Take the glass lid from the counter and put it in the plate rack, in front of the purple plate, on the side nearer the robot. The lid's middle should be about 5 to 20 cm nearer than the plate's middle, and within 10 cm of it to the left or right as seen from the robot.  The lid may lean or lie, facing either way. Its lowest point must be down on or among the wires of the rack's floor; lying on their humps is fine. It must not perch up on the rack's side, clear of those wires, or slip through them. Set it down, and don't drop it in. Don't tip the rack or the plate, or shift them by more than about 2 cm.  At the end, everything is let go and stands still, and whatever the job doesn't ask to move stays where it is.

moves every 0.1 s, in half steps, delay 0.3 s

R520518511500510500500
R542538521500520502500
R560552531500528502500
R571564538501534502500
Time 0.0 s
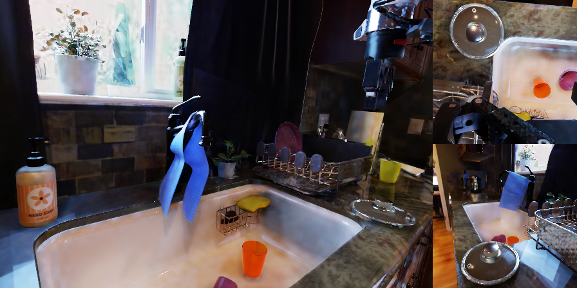C511 R594507396505600502428505431087e651429291

R572570540502536500500
R570570540504536501500
R565574537504536501500
R563576536502536500500
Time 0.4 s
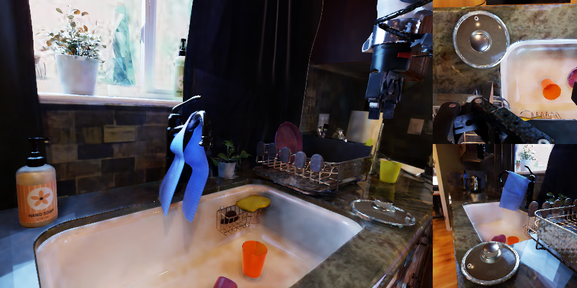C511 R602516399503600500419502441087e650429292

R562578534502536500500
R556582532502536499500
R552586531502536499500
R549588528502536499500
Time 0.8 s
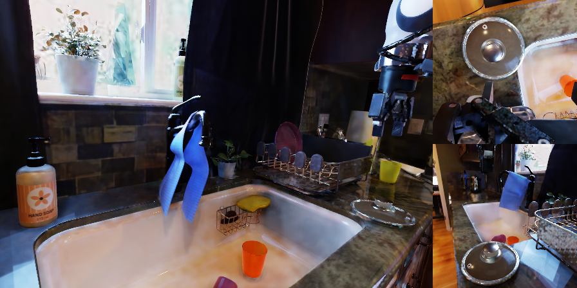C511 R611527404501600499410500456087e647427294

R543590525502534499500
R538588520500530498500
R531580516500526498500
R525568514500522498500
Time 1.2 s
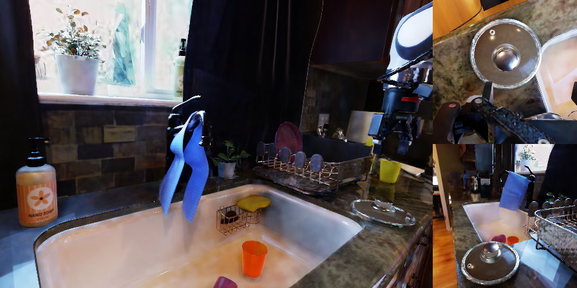C511 R617539407500600499404499472087e644425301

R518546513502516499500
R514536512502510499500
R510530509502506500500
R509528506
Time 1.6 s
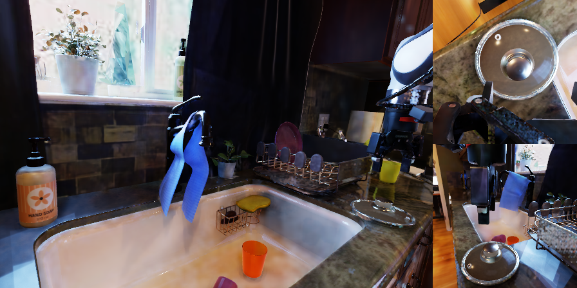C511 R621550409500600499402500482087e641424308

R509526506
R507526506
R505524505
R505524505
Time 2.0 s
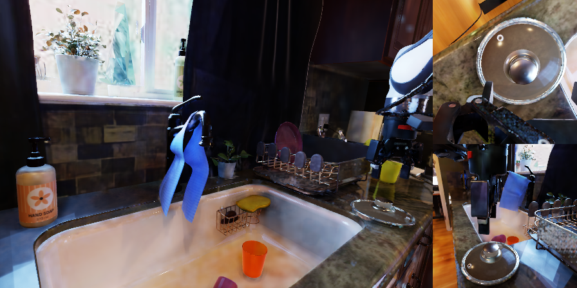C511 R622554409500600499401500483087e639423311

R503522505
R503516505
R501510504
R501504504
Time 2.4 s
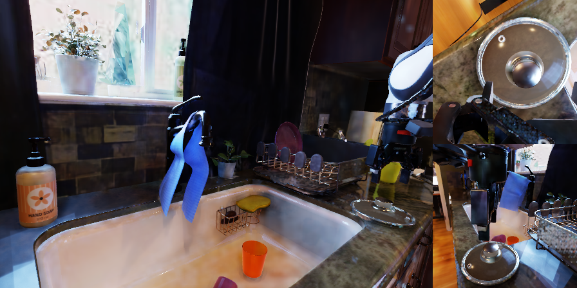C511 R622557409501600499401500484087e639423314

R501502504
hold
hold
hold
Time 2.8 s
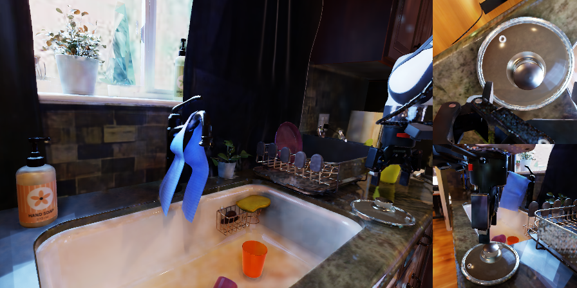C511 R622558410501600499401501484087e638423315

hold
hold
hold
R498516500
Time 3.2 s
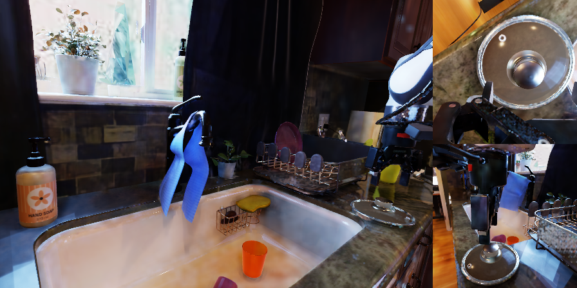C511 R622558410500600500401500485087e638423315

R496532499
R496532499
R498536500
R498532501
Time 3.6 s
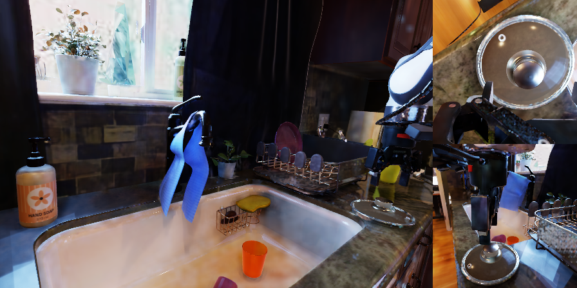C511 R622559410499600500401500485087e638423316

R496530501
R496526501
R496522501
R496520501
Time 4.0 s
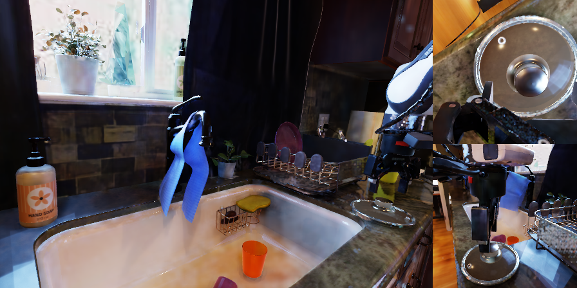C511 R622565410500600500401500485087e636423320

R496520501
R496518501
R496516499
R498510500500500500460
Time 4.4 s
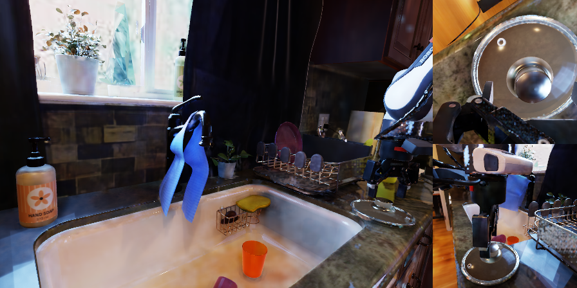C511 R622568410500600500401500485087e635423324

R496504499500500500460
R496500501500500500460
R496500501500500500460
R496500501500500500460
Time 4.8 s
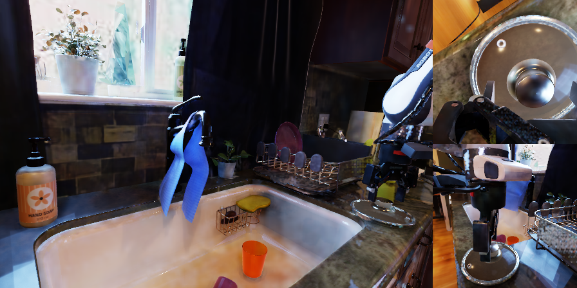C511 R622570410500600500401500485075e634424326

R496500501500500500460
R498500500500500500460
R498500500500500500460
R500500500500500500460
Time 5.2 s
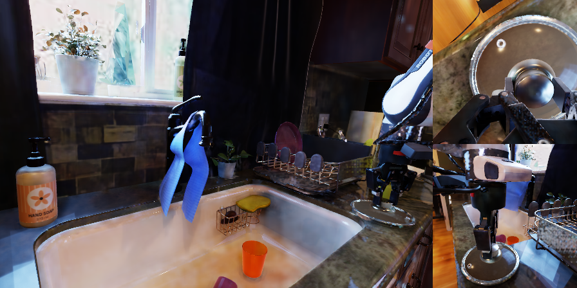C511 R622570410500600500401500485042e634424326

R500500500500500500460
hold
hold
hold
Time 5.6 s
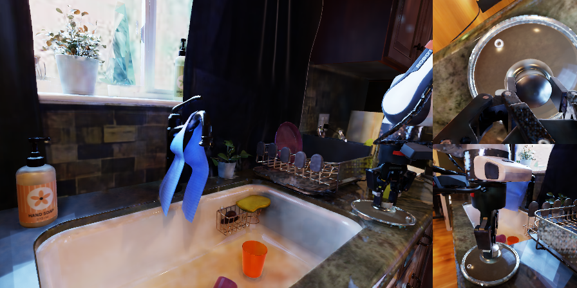C511 R622570410500600500401500485042e635423325

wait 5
R500470500
R500440500
R500396502
R499356504
R498332516
R498322524
R497334545501502494490
R495348563502504492490
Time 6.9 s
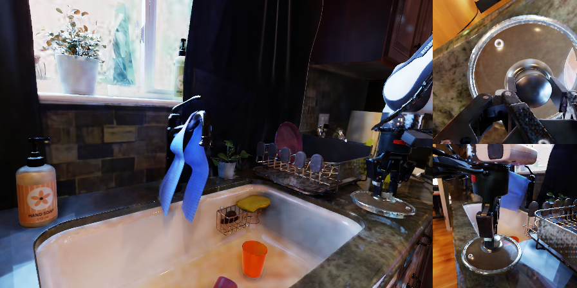C511 R620557411498600499401498484042e638423317

R492382576500504492490
R488412582498504491490
R483436584494504492490
R478456589493506494490
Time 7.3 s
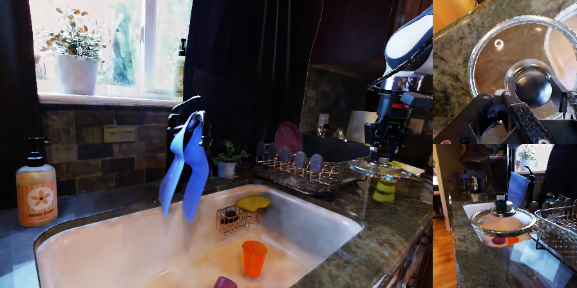C511 R618535419497600502402497483042e640424310

R474468597493506494490
R474472599493504494490
R473480601493504494490
R473482602493502496490
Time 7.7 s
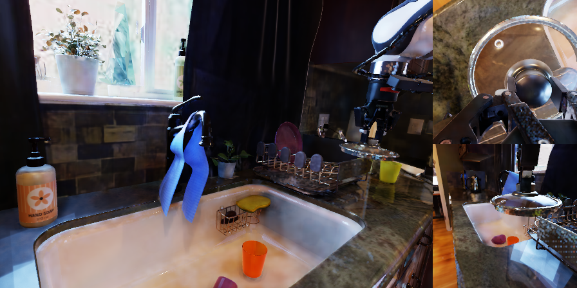C511 R615528431498600503401498483042e637423317

R473486602493502496490
R475490603493500496490
R475494603493500496490
R475498603492500498490
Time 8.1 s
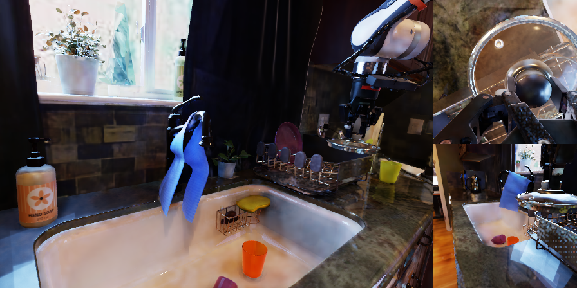C511 R610528445499600503401499485042e631424330

R473506601494498499490
R473514601494498499490
R476520597494498499490
R481532586494498499490
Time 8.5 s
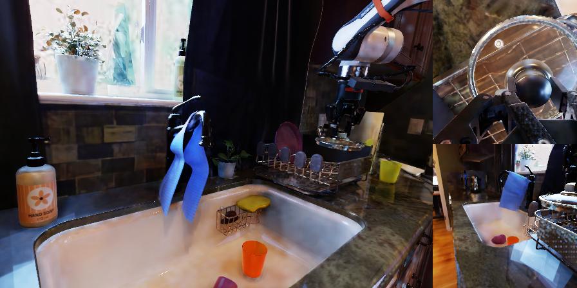C511 R606529459499600502401499485042e624428343

R487536571494500499490
R492536558494500499490
R495530546
R496520540
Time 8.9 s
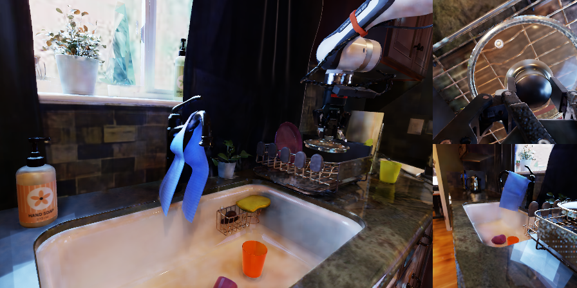C511 R602536471500600502401500485042e619434355

R499512531
R500508525
R502504519
R500504516
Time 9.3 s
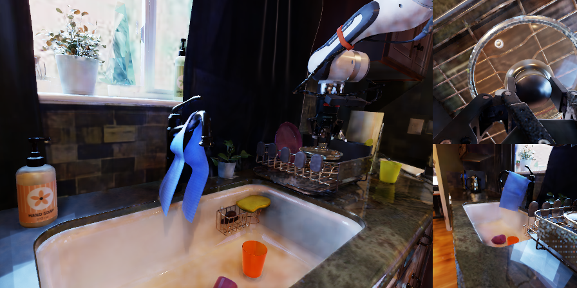C511 R601543475501600500401501485042e616439361

R500504516
R500504516
R500502516
R501496515
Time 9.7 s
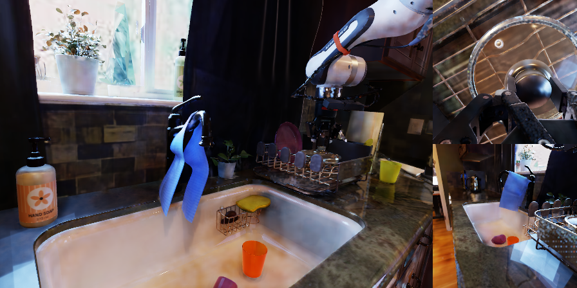C511 R601546476501600499401501485042e615440363

R501492515
R501488515
R501486513
R501484513
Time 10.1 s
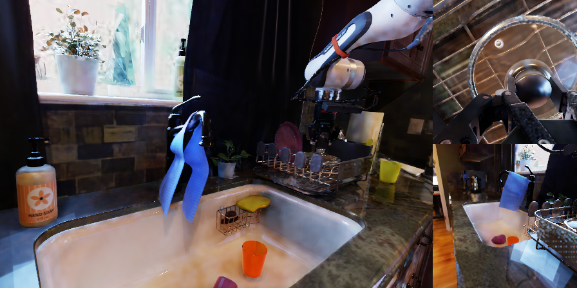C511 R601548476501600499401501485042e615441364

R501484513
R501486511
R502492507
hold
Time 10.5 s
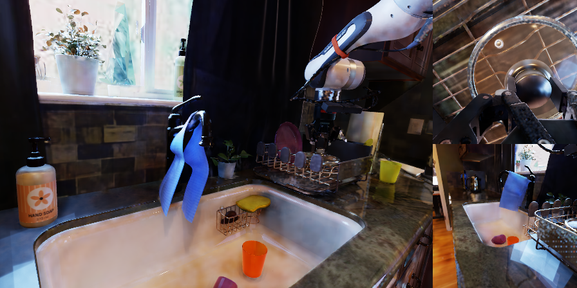C511 R601547477501600500401501485042e615441365

hold
R497502495
R499500494
R499500494
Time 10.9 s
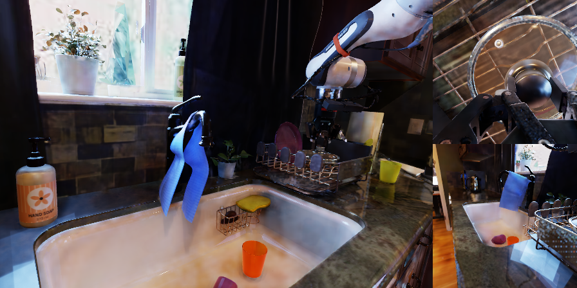C511 R601546479500600501401500485042e616441365

R501498496
hold
hold
hold
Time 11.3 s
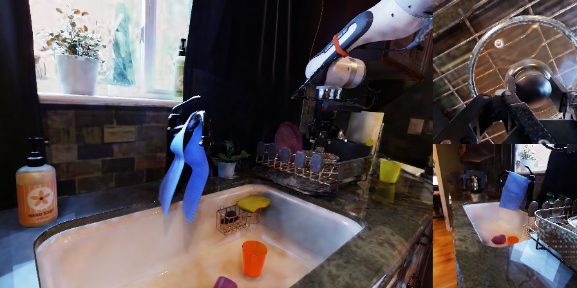C511 R601546478500600500401500485042e616441365

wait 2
R499504496
R498508493
R498514493
R498518493
R497520495
R497522495
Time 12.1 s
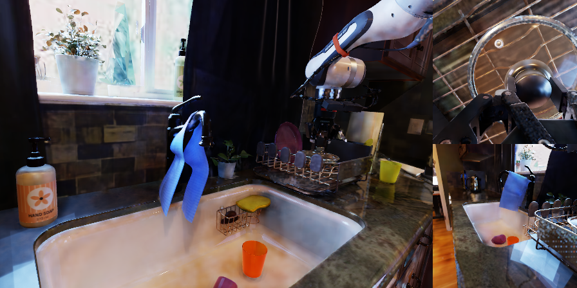C511 R601546478500600500401500485042e615441365

R497522497
R497522497
R496522499
R496522501
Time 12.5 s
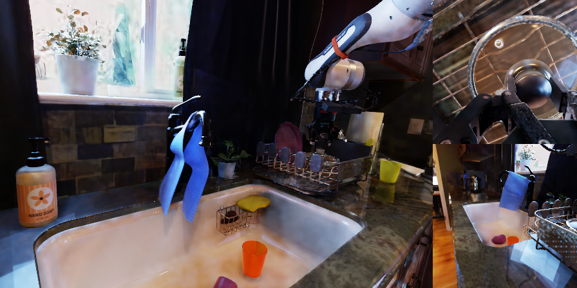C511 R601549477500600498401500485042e615442366

R496518501
R498516500
R498514500
R500512498
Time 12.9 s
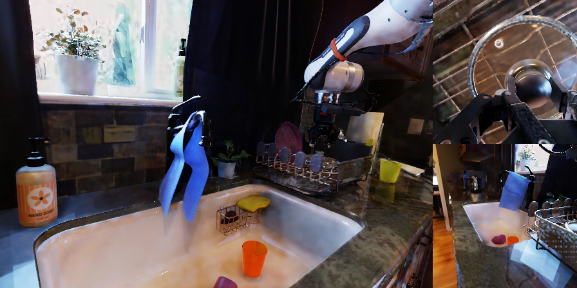C511 R600550478500600498401500485042e615443367

R500512498
R500512498
R499510498
R499510498
R499508498504500501540
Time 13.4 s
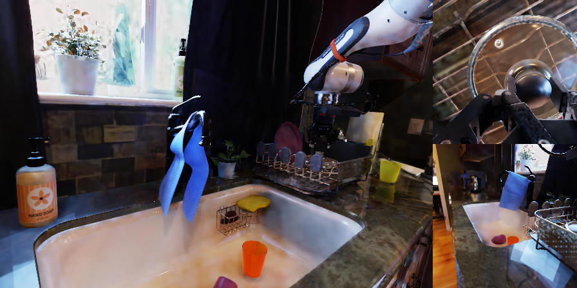C511 R600550478500600498401500485042e615443367

R499506498502500500540
R499504498502500500540
R499498496500500500537
R499472498500500500529
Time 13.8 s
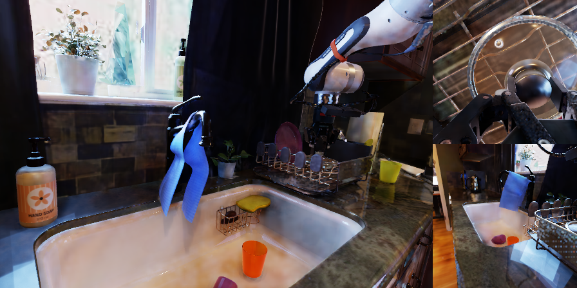C511 R600551478500600499401500485050e615443366

R499446498500500500520
R502402492500500500511
R506366485
R518342469
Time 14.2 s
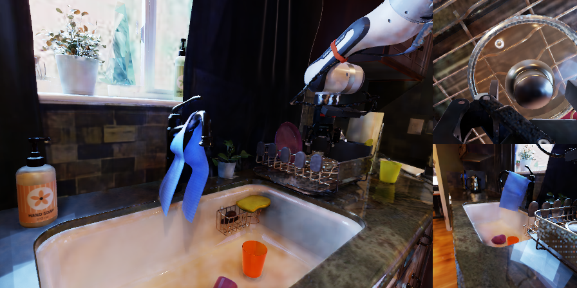C511 R600550478500600500401500485085e615442365

R530332460
R532378463497500495500
R526430471496500493500
R520474478496500493500
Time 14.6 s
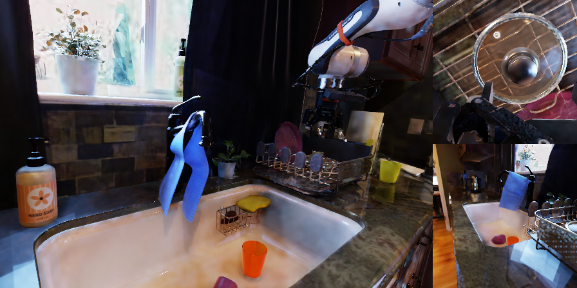C511 R600531477497600501401497485088e617438361

R516500485494500490500
R514506487494500490500
R513504489496500491500
R510500492496500493500
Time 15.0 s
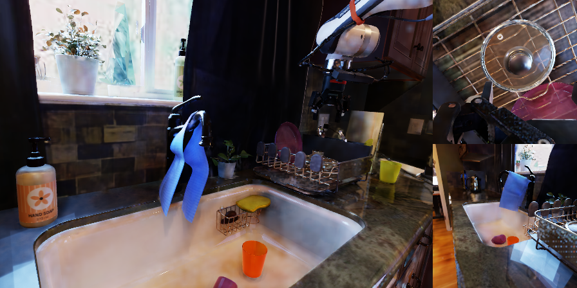C511 R602521475496600502401497485088e620434356

R505498495
R504498499
R501496502
R499496504
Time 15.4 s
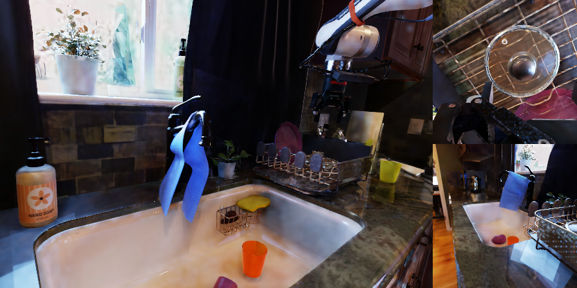C511 R603522473500600500401500483088e620434356

R499496504
R499496504
hold
hold
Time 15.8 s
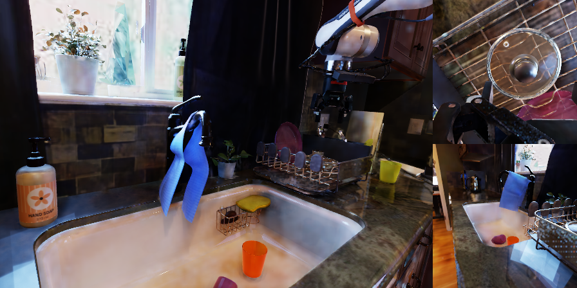C511 R604522473500600499401500484088e619434356

hold
hold
hold
hold
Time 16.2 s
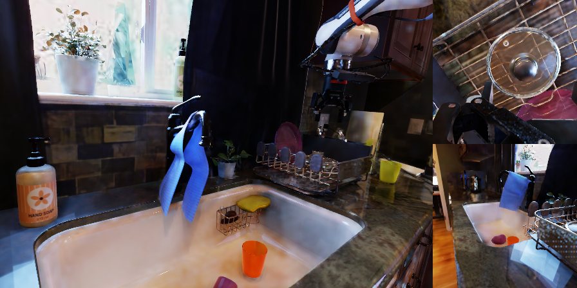C511 R604522474501600500401500485088e619434356

hold
hold
hold
hold
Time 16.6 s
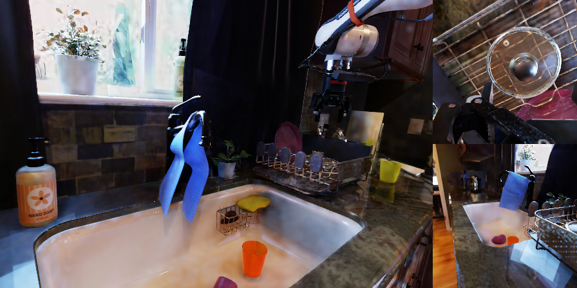C511 R604522474501600499401501485088e619435356

hold
hold
hold
hold
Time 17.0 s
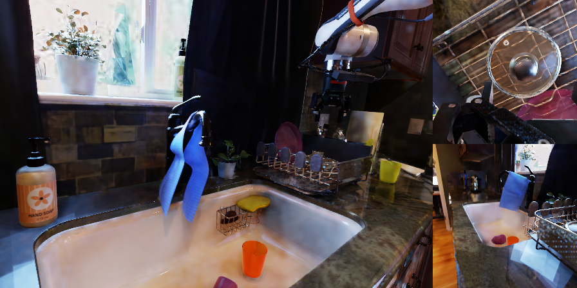C511 R604522474501600499401501485088e619435356

hold
hold
hold
hold
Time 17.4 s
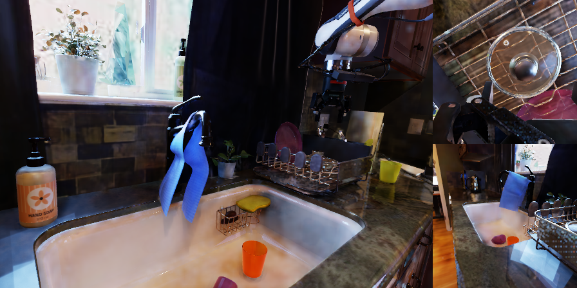C511 R604522474501600499401501485088e619435356

done
